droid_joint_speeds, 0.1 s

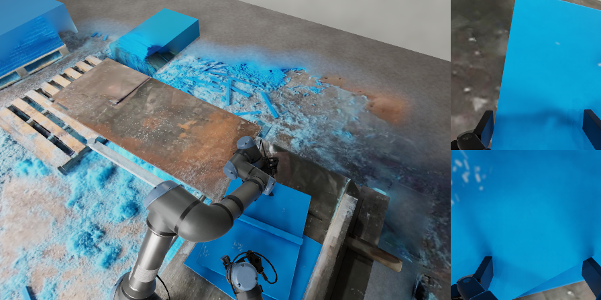R joints -40 -67 -151 -40 93 74, 278 18 77, 9 19 -98, -40 -89 -21, 88. L joints 85 -49 81 -124 -126 63, 716 44 75, -1 -59 -81, -94 -28 22, 86. Camera 111 -58 1216, 49 31 -82, 53 -85 0

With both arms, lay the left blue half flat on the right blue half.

[0.15, 0.18, -0.12, -0.02, -0.08, 0.26, 0.01, -0.09, -0.03, 0.05, 0.04, 0.01, 0.02, 0.02]
